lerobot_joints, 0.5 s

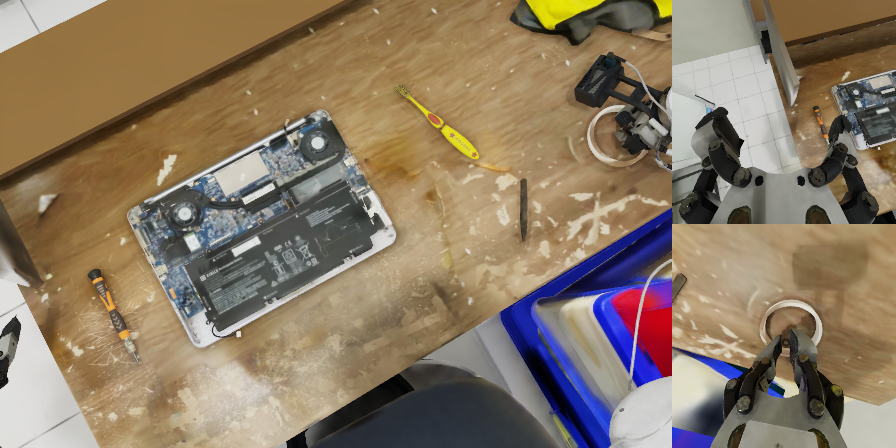R joints -51 1 26 -84 -15 -25 41, 313 -561 40, 19 8 -98, 41 -91 0, 10. L joints 87 -74 -113 -118 56 -24 -64, 465 352 220, 82 -20 -54, -25 -97 -1, 120. Camera 212 -17 1142, 16 -9 -98, -48 -88 0
{"right_j1.pos": -51.1, "right_j2.pos": 0.6, "right_j3.pos": 26.5, "right_j4.pos": -83.6, "right_j5.pos": -15.1, "right_j6.pos": -24.6, "right_j7.pos": 41.4, "right_grip.pos": 9, "left_j1.pos": 86.8, "left_j2.pos": -74.4, "left_j3.pos": -112.6, "left_j4.pos": -118.4, "left_j5.pos": 56.4, "left_j6.pos": -24.2, "left_j7.pos": -63.7, "left_grip.pos": 100}

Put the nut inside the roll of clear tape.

{"right_j1.pos": -51.9, "right_j2.pos": -1.6, "right_j3.pos": 25.6, "right_j4.pos": -81.4, "right_j5.pos": -16.6, "right_j6.pos": -24.4, "right_j7.pos": 39.5, "right_grip.pos": 0, "left_j1.pos": 86.8, "left_j2.pos": -74.4, "left_j3.pos": -112.6, "left_j4.pos": -118.4, "left_j5.pos": 56.4, "left_j6.pos": -24.2, "left_j7.pos": -63.7, "left_grip.pos": 100}
